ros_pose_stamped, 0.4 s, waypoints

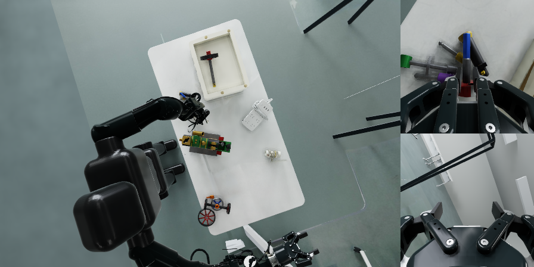R 643 -448 440, 98 15 12, -6 -38 92, 88. L 349 346 43, -6 44 -90, 86 48 17, 21. Camera 334 84 1414, 1 4 -100, 95 -32 0
right_pose: {position: {x: 0.6435, y: -0.4477, z: 0.4397}, orientation: {x: 0.519, y: 0.411, z: 0.650, w: 0.372}}
right_gripper: {position: 0.0878}
left_pose: {position: {x: 0.3485, y: 0.3460, z: 0.0433}, orientation: {x: -0.477, y: -0.850, z: -0.179, w: 0.138}}
left_gripper: {position: 0.0207}

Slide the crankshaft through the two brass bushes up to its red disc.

left_pose: {position: {x: 0.3474, y: 0.3462, z: 0.0344}, orientation: {x: -0.478, y: -0.849, z: -0.178, w: 0.140}}
left_gripper: {position: 0.0203}
